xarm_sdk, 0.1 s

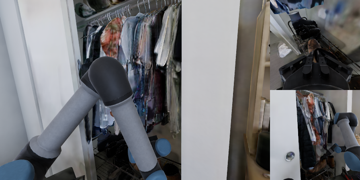R 596 -56 -67, 42 61 -67, 82 -57 0, 11. Camera -26 -464 496, 79 59 -18, 59 -81 -6
arm.set_servo_cartesian([595.9, -56.3, -67.3, -179.7, -48.0, 55.2])
arm.set_gripper_position(114)

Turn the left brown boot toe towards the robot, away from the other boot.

arm.set_servo_cartesian([593.1, -53.6, -77.8, -179.8, -48.3, 60.0])
arm.set_gripper_position(2)
